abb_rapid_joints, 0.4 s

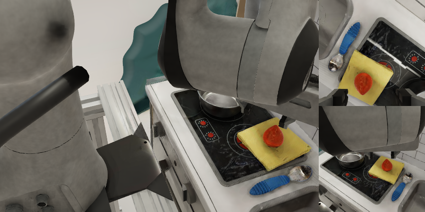R joints 9 21 -23 -159 -57 195 -126, 368 -8 101, 19 4 -98, -57 81 -8, 57. Camera 49 -328 521, 24 68 -70, 94 -33 0
MoveAbsJ [9.1,21.0,-23.3,-158.8,-56.6,195.2,-126.0], vmax, fine, tool0;
g_MoveTo 56.7;

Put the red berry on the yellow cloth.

MoveAbsJ [9.3,21.0,-23.3,-158.3,-57.0,194.8,-125.0], vmax, fine, tool0;
g_MoveTo 57.8;
